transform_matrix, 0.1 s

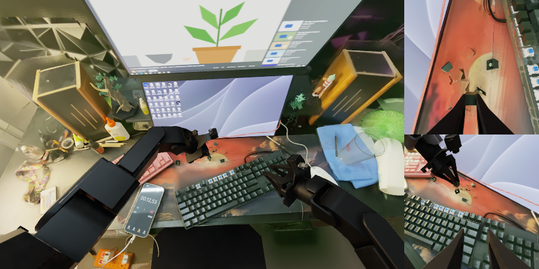R 393 -171 149, 66 53 -53, 63 -77 1, 28. L 508 11 42, 13 -56 -82, -98 -22 -1, 14. Base. Camera 218 24 655, 51 0 -86, -1 -100 -1
right matrix: 0.405 0.635 0.658 0.393 0.347 -0.773 0.532 -0.171 0.846 0.013 -0.533 0.149; gripper: 0.028
left matrix: 0.175 -0.976 0.130 0.508 -0.798 -0.218 -0.562 0.011 0.577 -0.006 -0.817 0.042; gripper: 0.014
base: 0.000 0.000 0.000

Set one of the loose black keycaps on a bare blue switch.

right matrix: 0.398 0.694 0.601 0.401 0.413 -0.720 0.558 -0.174 0.820 0.026 -0.572 0.147; gripper: 0.029
left matrix: 0.196 -0.968 0.158 0.481 -0.792 -0.251 -0.556 0.004 0.578 -0.016 -0.816 0.053; gripper: 0.012
base: 0.000 0.000 0.001
